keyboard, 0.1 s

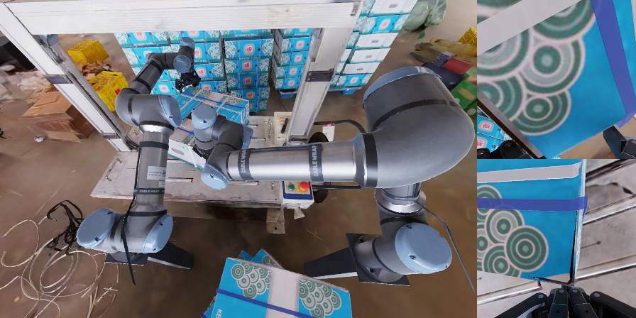R -164 618 460, -16 97 19, 91 22 -35, 0. L -366 624 1029, -29 95 8, -77 -18 -61, 88. Camera 757, -3 80 60, 100 4 0

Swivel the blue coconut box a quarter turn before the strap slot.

R> d1 L> a2 s1 x1
